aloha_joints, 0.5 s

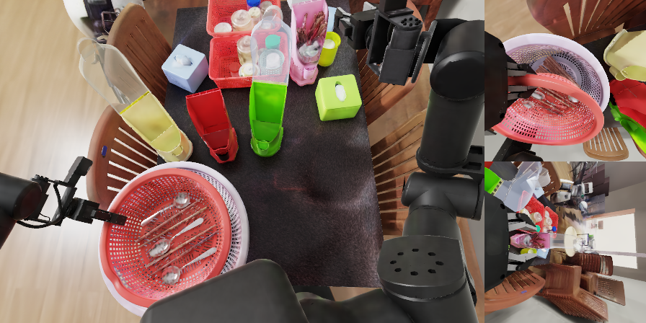R joints -31 -38 -21 -116 -86 81 -52, 543 -419 468, 89 -16 -42, -18 -98 0, 53. L joints -82 63 -88 -93 64 81 -52, 358 301 208, -31 -46 -83, -46 -69 56, 19. Camera 131 -68 937, 34 -2 -94, -32 -94 -10
[-1.425, 1.104, -1.529, -1.630, 1.122, 1.412, -0.909, 0.18, -0.539, -0.671, -0.361, -2.022, -1.493, 1.415, -0.908, 0.50]

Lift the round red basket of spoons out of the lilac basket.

[-1.508, 1.109, -1.605, -1.635, 1.169, 1.407, -0.901, 0.00, -0.539, -0.671, -0.361, -2.022, -1.493, 1.415, -0.908, 0.49]
